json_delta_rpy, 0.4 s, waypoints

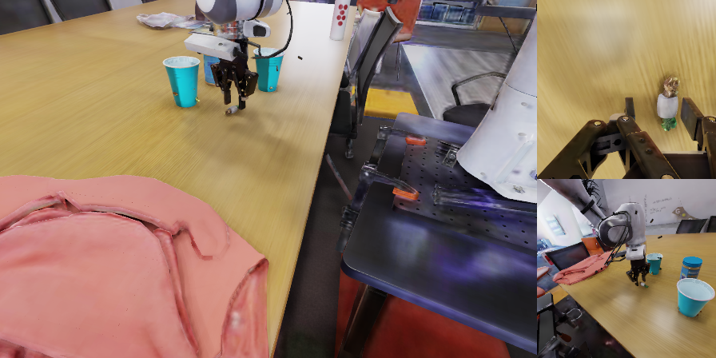R 593 -101 35, -2 -1 -100, 99 -17 -1, 47. Camera 189 584 378, 31 -74 -60, -90 -43 5

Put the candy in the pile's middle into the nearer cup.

{"arm": {"position": {"x": 12.6, "y": -8.8, "z": -17.6}, "rotation": {"roll": 0.4, "pitch": -1.1, "yaw": -0.3}, "grip": 0.53}}
